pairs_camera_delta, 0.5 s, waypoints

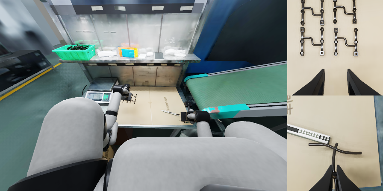R 327 173 661, 5 25 97, 100 5 -6, 5. L -148 26 755, 7 26 96, 99 8 -9, 29. Base. Camera 661, -1 -71 -71

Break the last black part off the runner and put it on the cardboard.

R: position x=+0 y=+0 z=+0 grip=-5 | L: position x=+0 y=+0 z=+0 rotation rx=+0.1 ry=-0.1 rz=+0.0 grip=+1 | base forward=-24 left=-3 turn_left=+0.0
